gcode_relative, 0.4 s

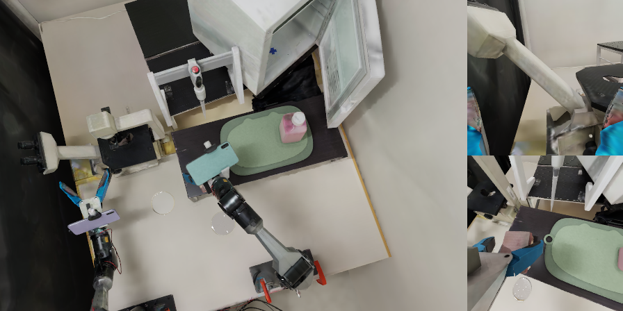R 432 -105 210, 61 14 -78, 22 -97 0, 127. L 522 294 218, 100 2 1, 2 -99 -12, 142. Camera 172 -140 1534, 20 -6 -98, -30 -96 0

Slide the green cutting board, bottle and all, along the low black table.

T1 G91 G1 X45.6 Y-48.8 Z21.4 A0.5 B-2.2 C-5.7 S133.1
